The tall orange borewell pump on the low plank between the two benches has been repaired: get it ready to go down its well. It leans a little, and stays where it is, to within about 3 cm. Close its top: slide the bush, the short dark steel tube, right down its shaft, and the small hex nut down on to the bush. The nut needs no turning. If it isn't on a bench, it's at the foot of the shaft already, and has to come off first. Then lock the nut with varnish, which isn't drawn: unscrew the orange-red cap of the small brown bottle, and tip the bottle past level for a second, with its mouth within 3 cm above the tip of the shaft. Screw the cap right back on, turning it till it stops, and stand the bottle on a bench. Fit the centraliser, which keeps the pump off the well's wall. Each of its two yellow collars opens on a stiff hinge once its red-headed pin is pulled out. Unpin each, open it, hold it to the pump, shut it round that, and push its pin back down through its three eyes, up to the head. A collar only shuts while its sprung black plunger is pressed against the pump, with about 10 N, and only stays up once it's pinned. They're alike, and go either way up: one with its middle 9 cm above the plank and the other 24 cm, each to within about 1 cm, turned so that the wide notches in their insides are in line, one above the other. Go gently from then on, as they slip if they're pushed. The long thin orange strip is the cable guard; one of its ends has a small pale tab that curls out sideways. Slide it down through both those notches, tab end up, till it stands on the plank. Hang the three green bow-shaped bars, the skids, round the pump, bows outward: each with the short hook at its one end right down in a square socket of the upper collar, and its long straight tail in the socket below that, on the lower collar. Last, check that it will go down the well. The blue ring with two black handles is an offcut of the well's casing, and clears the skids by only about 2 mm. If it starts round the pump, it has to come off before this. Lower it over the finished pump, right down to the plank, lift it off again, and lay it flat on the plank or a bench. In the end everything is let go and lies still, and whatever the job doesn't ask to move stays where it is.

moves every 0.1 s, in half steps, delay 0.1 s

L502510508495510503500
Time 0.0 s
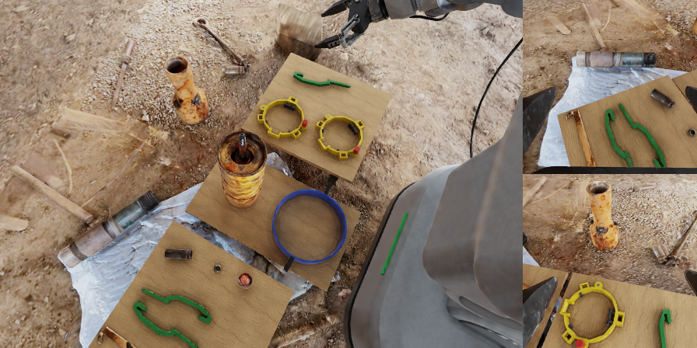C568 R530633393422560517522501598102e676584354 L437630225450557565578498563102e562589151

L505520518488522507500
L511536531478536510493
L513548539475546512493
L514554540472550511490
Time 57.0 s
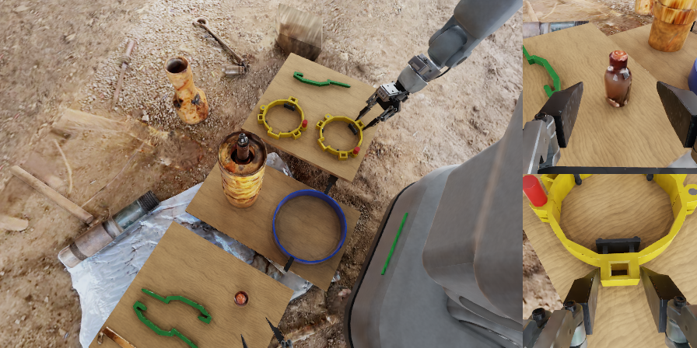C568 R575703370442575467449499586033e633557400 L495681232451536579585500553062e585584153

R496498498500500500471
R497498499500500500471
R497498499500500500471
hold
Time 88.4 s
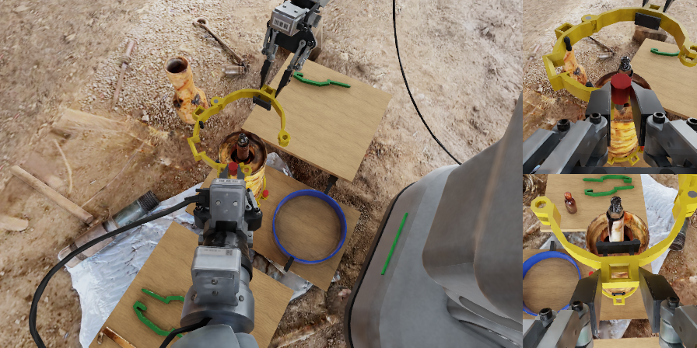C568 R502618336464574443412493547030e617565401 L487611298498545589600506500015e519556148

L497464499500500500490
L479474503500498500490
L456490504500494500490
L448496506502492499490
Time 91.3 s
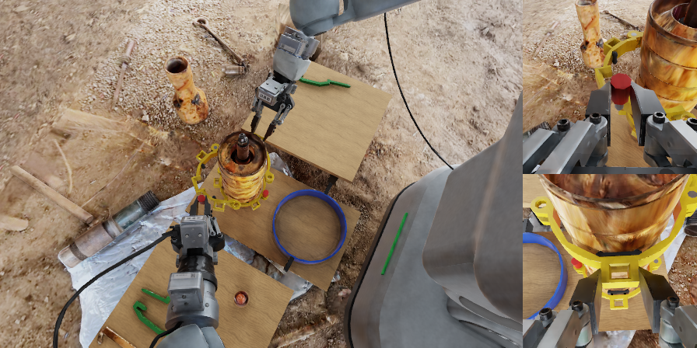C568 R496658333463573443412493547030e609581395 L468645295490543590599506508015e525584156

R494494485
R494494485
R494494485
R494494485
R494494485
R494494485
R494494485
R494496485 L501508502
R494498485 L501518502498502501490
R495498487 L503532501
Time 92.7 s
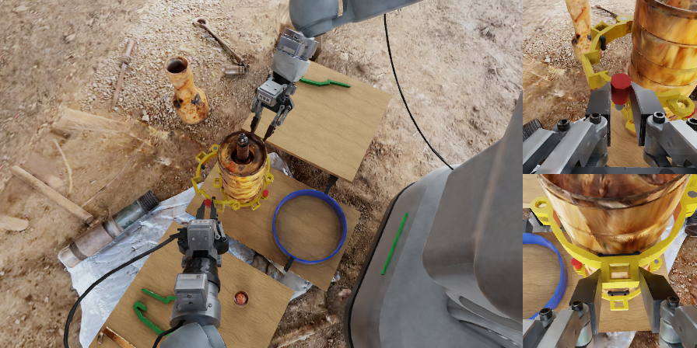C568 R496659332463573443412493547030e609582394 L472651295495544589600506502015e525587158

R495494487 L547504506498520501490
R495494487 L549504509498520501490
R495494487 L548504512498520501490
R495494487 L548502516500522500490
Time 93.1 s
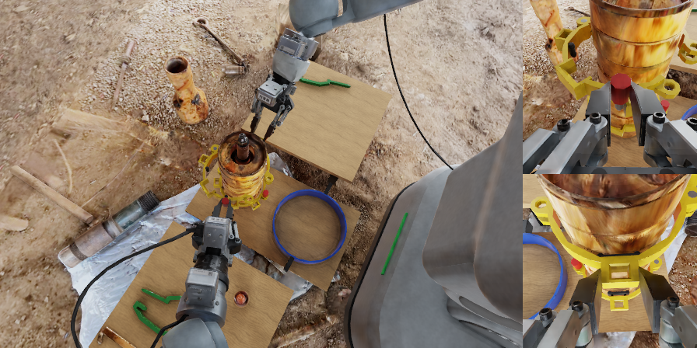C568 R496659332463573443412493547030e609582394 L481652296507546589599507488015e523587159

R495494487 L547500522500520500490
R495494487 L539502524500516500490
R495494487 L538502522500514500490
R495494487 L528502521500508500490
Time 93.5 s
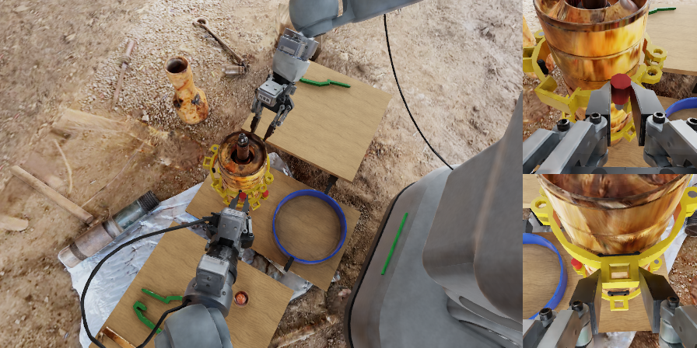C568 R496659332463573443412493547030e609582394 L490653299519546587597507475015e521589161

R495494487 L522500518500504500490e506518510
R495494487 L521498516
R495494487 L518498515500502500490
R495494487 L511500512
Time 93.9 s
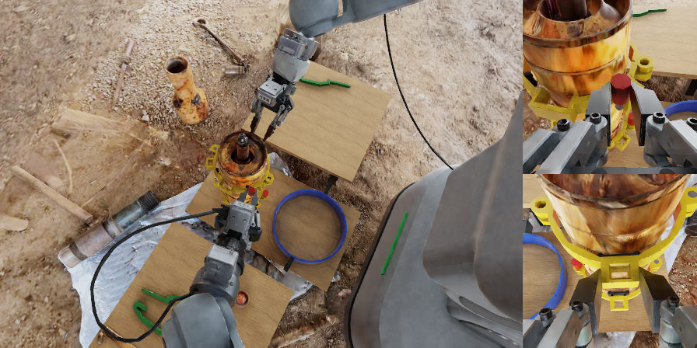C568 R496659332463573443412493547030e609582394 L494653302522546586596507472015e522592163

R494494485 L510500510
R494494485 L508492507
R494494485 L509484504
R494494485 L505470501
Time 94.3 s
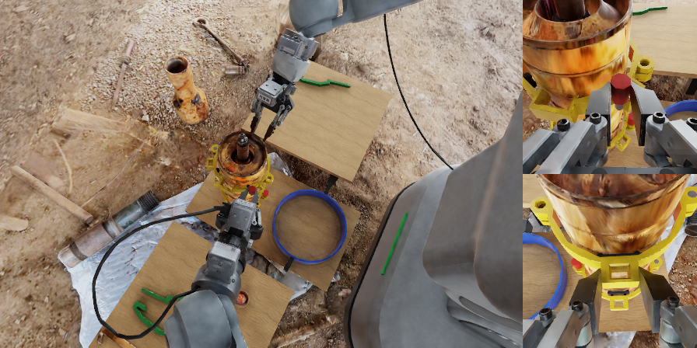C568 R496659332463573443412493547030e609582394 L494653303521547586596507472015e522592163

R494494485 L503464498
R496494484 L515472510
R496494484 L524484521
R494494485 L537492532
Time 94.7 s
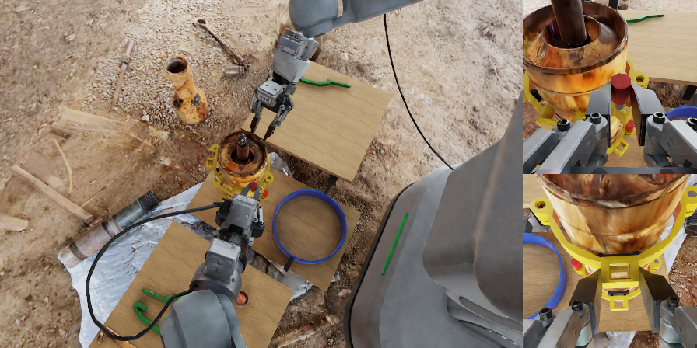C568 R496659332463573443412493547030e609582394 L496647303522547586596507472015e521590162

R495494487 L541496536
R497494486 L539500536
R496494484 L534502531
R494494485 L518504520
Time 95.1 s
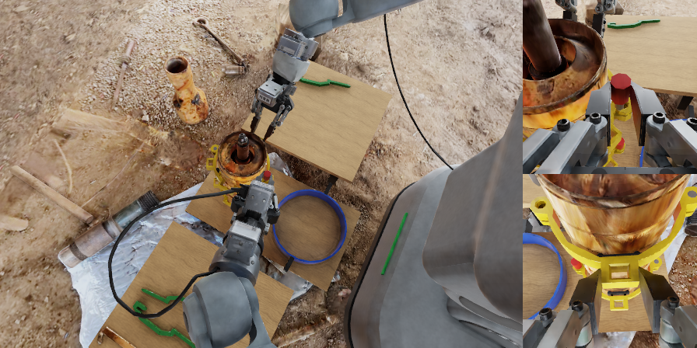C568 R496659332463573443412493547030e609582394 L503647310522547586596507472015e522593164

R495494487 L505504509
R497494486 L498504504
R496494484
R494494485
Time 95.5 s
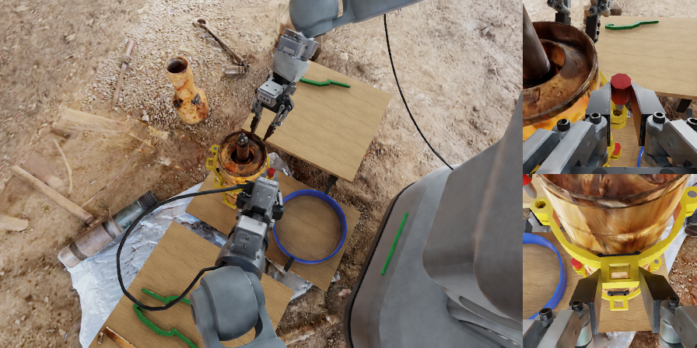C568 R496659332463573443412493547030e609582394 L505648311523547586596507471015e523595165

R495494487
R497494486
R497494486
R495494487
R495494487
R497494486 L500504500
R497492486 L499506498502502499490
R495492487 L499508498
R494494485 L499510498
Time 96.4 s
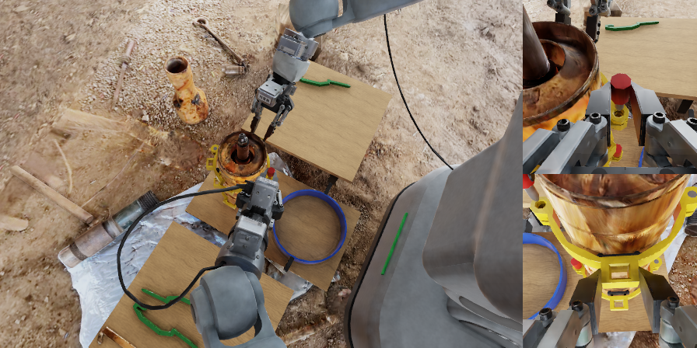C568 R496659332463573443412493547030e609582394 L504649311523546586595507471015e523595165

R496494484 L500510500
R496494484 L500514500
R495494487 L502510499
R495492487 L502510499
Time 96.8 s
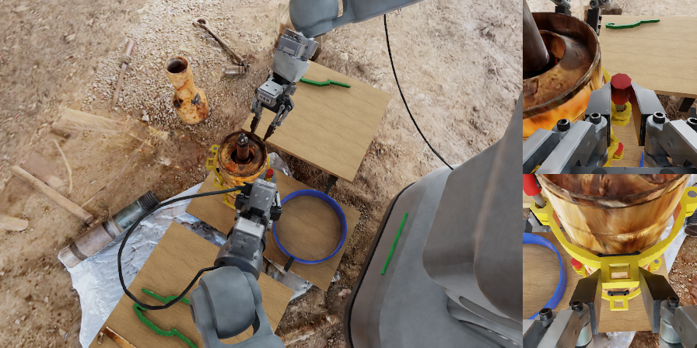C568 R496659332463573443412493547030e609582394 L504651312523546586595507471015e523596166

R496492484 L502512499
R496494484 L502510499
R495494487 L500510500
R495492487 L500514500
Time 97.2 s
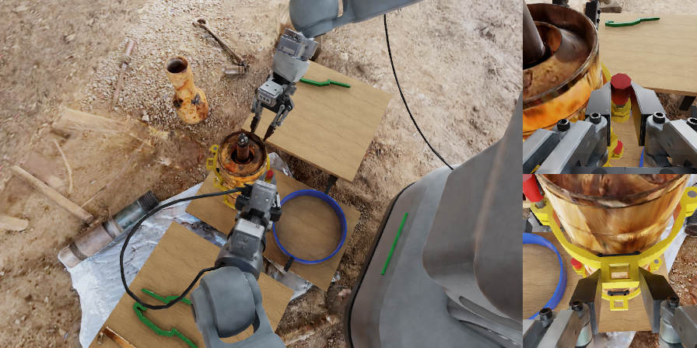C568 R496659332463573443412493547030e609582394 L504653312523546586595507471015e523597167

R496492484 L502510499
R496494484 L502508499
R494494485 L500510500
R495492487 L500512500
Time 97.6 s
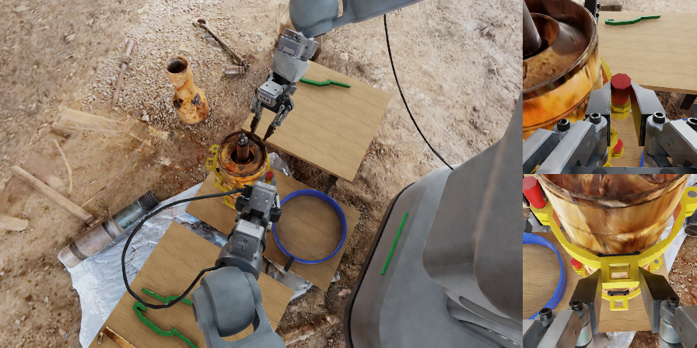C568 R496659332463573443412493547030e609582394 L504654312523546586595507471015e523597167

R496492484 L502508499
R496492484 L502506499
R496492484 L500500500
R496492484
R496492484
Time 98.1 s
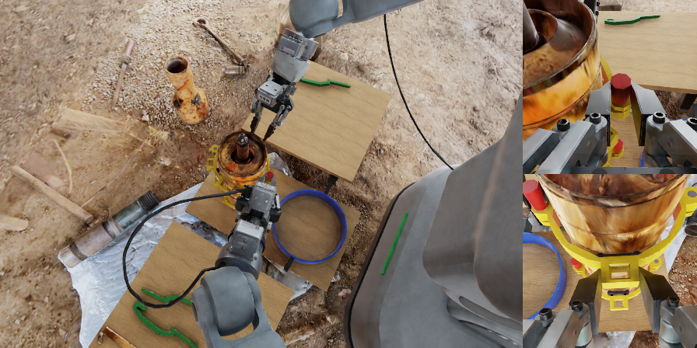C568 R496659332463573443412493547030e609582394 L504655312523546586595507471015e523598167

R496492484
R496492484
R498496492
R501498502500500500490
R500498500500500500521
R499496498500500500521
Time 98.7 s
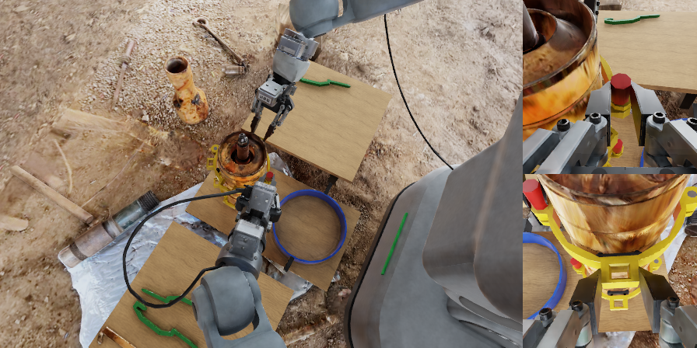C568 R496659333463573443412493547031e609582394 L504655312523546586595507471015e523598167

R499496498500500500518 L500500500500500500514
R500498500500500500506 L500500500501500502511
R506492506 L500500500501500502508
R510484513
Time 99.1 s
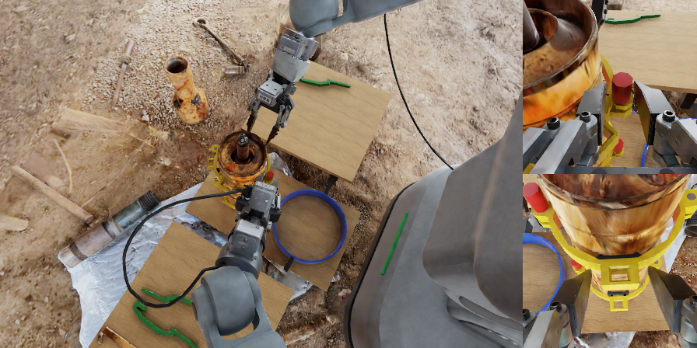C568 R496659332463573443412493547049e610581395 L504655312523546586595507471025e523598167

R515466526 L498490485
R519454533 L498478471
R521446541 L497454437
R523444540 L502434414
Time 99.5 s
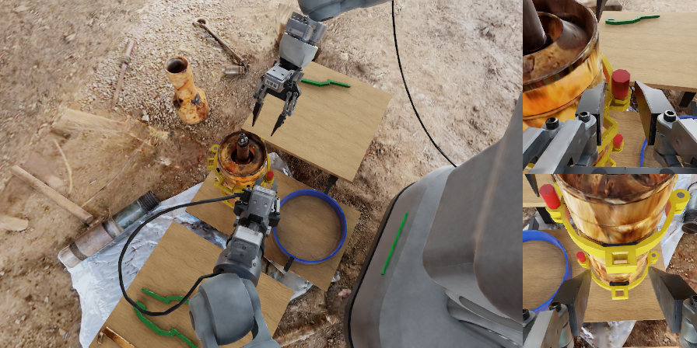C568 R500652338464573443412493547050e614577397 L503652307523545586595507471025e523593163

R516456532 L473454400491490496500
R510470522 L450480400481480490500
R505486509 L424518407472470488500
R499494503 L411540420468466488500e501456481
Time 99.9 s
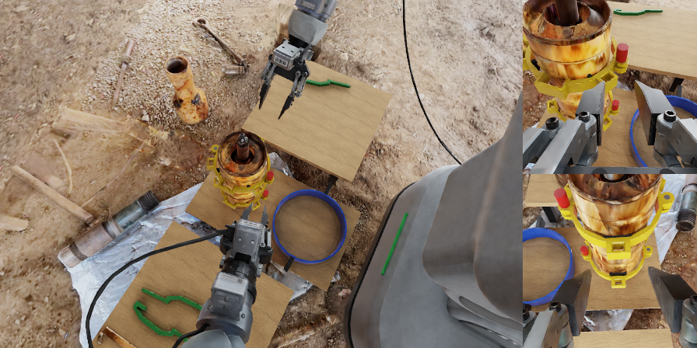C568 R503645344463573443412493547050e619572398 L495645288516552584598500481025e523573151

L406550424467464487500e502482492
L397544425469462486500
L396546423469462486505
L393544425468462488505
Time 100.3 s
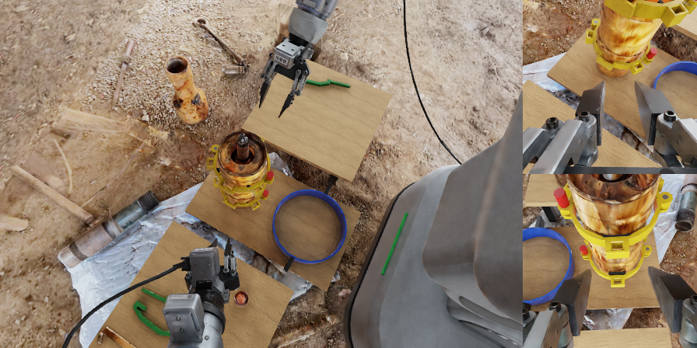C568 R503645344463573443412493547050e619572398 L477655272502570572599487509026e522568149

L394542427470462487505
L396542430471464486500
L395544429469462486500
L395542429470462487500e410442533
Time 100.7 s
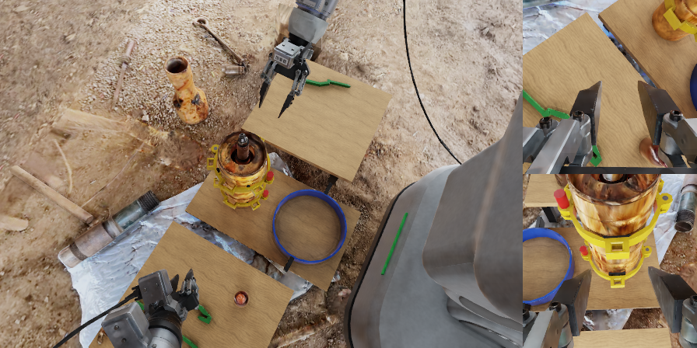C568 R503644344463573443412493547050e619572398 L456665257494585553590482539031e518571153

L394544420467464487500
L387550408462460485500e376394569
L369556391456454484500e365390598
L345560365449446483500e350378636
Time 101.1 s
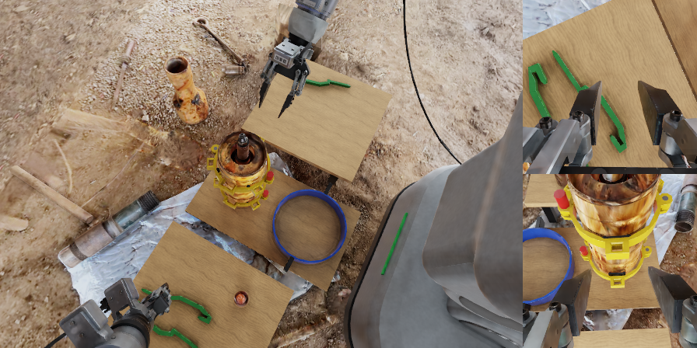C568 R503644344463573443412493547050e619572398 L444672250494592539580481557031e502562161

L320558342442440483505e341376681
L293550319434436485505e337380735
L286548314434442494500e363418744
L279538322440452504500e395462748
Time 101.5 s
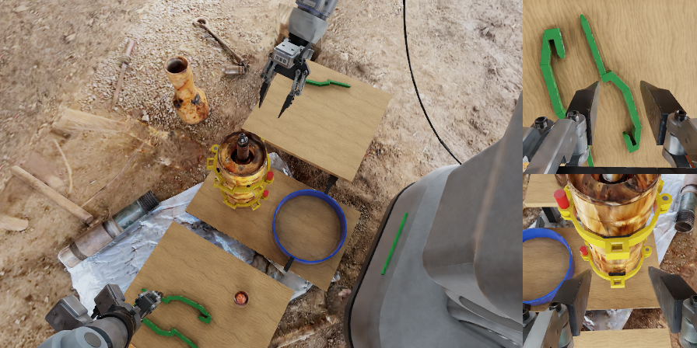C568 R503644344463573443412493547050e619572398 L436688242506597522561479576035e484554181

L308514365455470514500e439492687
L365504420473488518500e475516613
L443502468490498510500
L501510481
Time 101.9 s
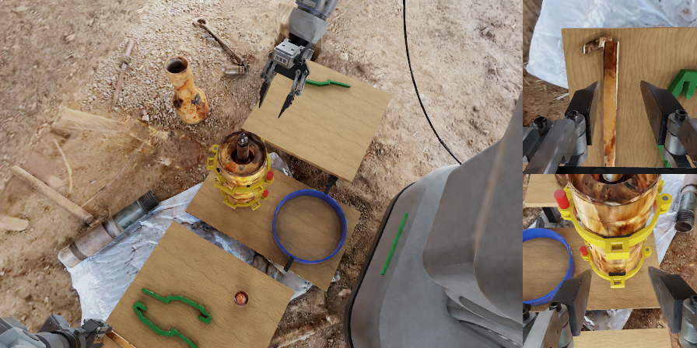C568 R503644344463573443412493547050e619572398 L410693224500600500547500588035e473552211

L502504496
hold
hold
L498504501
L498510501
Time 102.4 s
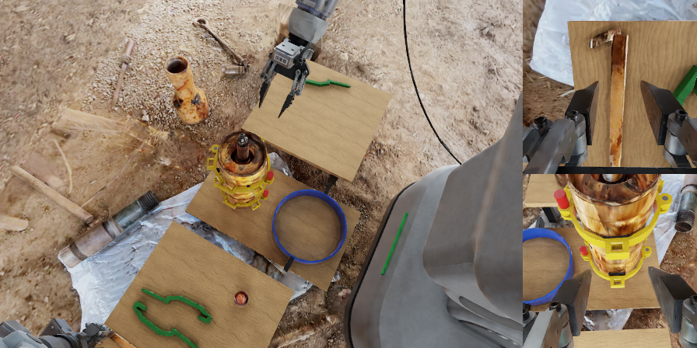C568 R503644344463573443412493547050e619572398 L411694222500600499547501588035e473554211

L499516503
L499516505
L498516504e499514526
L498514504e500510528
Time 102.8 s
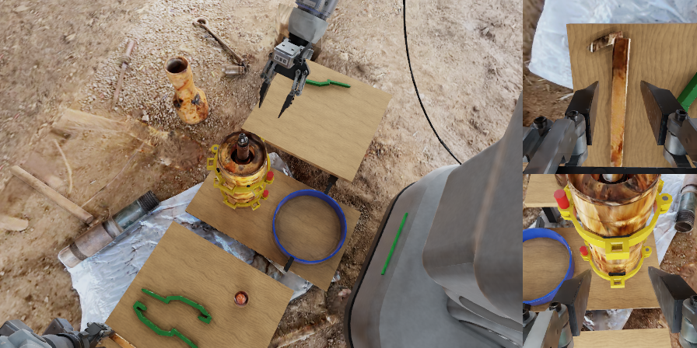C568 R503644344463573443412493547050e619572398 L410697223500600500547500588035e473556213

L498514492
L497514495
L500516500
L499514503
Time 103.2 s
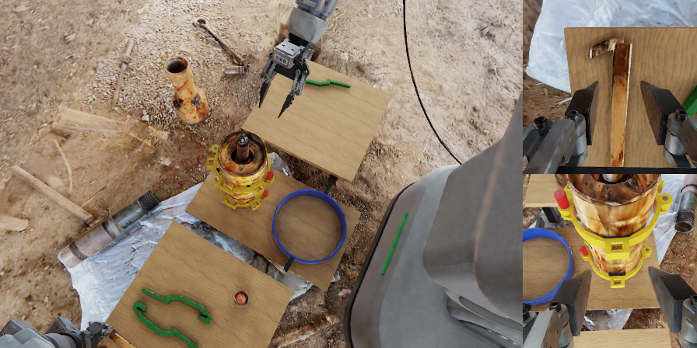C568 R503644344463573443412493547050e619572398 L409700222500600499547501588035e473559217

L499512503
L499512503e502512520
L501510502e500508521
L501508493
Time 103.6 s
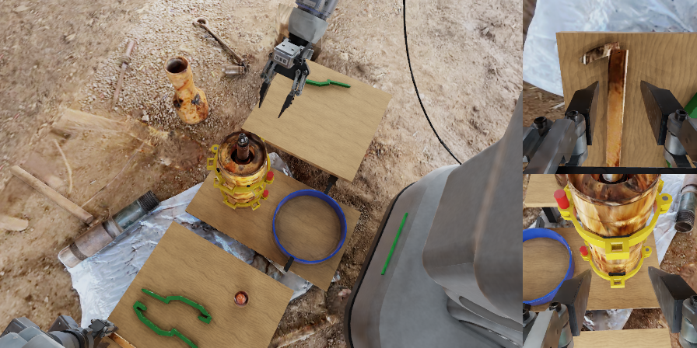C568 R503644344463573443412493547050e619572398 L409702224500600500546500589035e473562219

L501506495
L501506502
L501506502
L501506502
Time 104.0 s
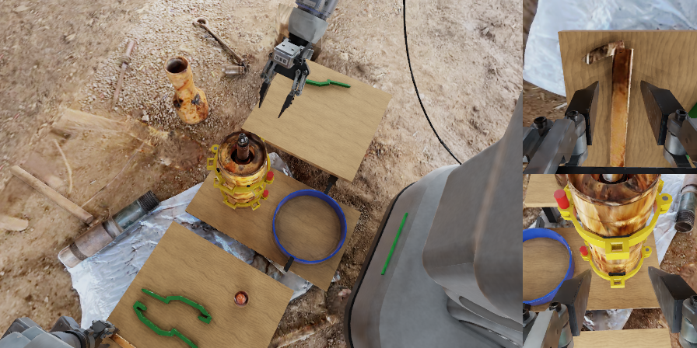C568 R503644344463573443412493547050e619572398 L409703223500600499547501588035e474563220

L503506501
L502508503e502508515
L500500500
L500500500500500500500
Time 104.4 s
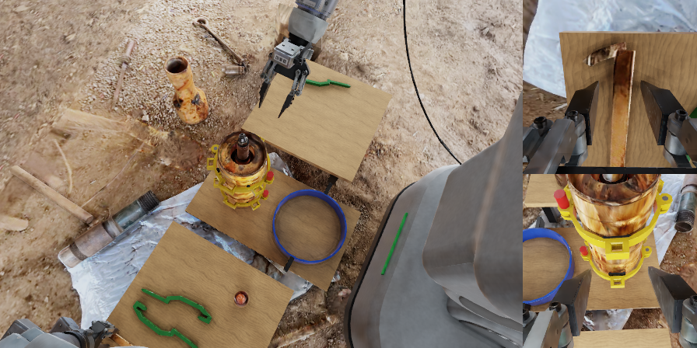C568 R503644344463573443412493547050e619572398 L409704223500600500546501589035e474564221

hold
hold
L502500499500500500465
L502500499500500500465
